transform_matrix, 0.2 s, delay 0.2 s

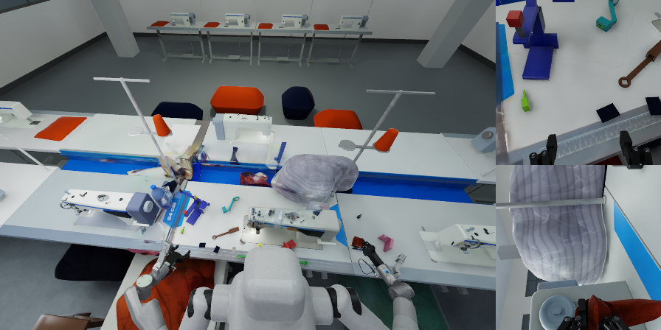R 292 -563 125, 95 27 -13, -13 -2 -99, 10. L 255 437 121, 75 -32 -58, -38 -93 1, 70. Camera -42 72 1210, 64 0 -77, -1 -100 -1
right matrix: 0.273 -0.130 0.953 0.292 -0.962 -0.020 0.273 -0.563 -0.016 -0.991 -0.131 0.125; gripper: 0.010
left matrix: 0.543 -0.379 0.749 0.255 -0.210 -0.925 -0.315 0.437 0.813 0.014 -0.582 0.121; gripper: 0.070

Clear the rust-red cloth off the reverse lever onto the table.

right matrix: 0.220 -0.177 0.959 0.312 -0.975 -0.023 0.219 -0.573 -0.017 -0.984 -0.178 0.126; gripper: 0.000
